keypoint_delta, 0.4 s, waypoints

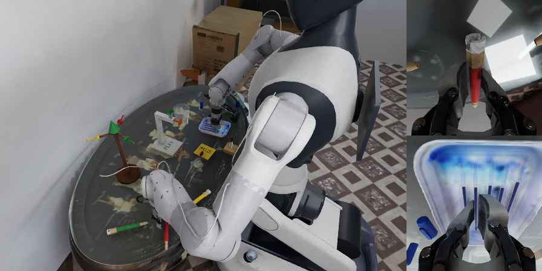R 70 945 1063, 0 100 0, -33 0 -94, 3. L -148 943 493, 0 100 0, 99 0 13, 16. Camera 958, 0 69 72, 100 0 0

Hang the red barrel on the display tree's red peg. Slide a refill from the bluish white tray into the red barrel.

R498456499498499493501499502 L503461501480500506512499510
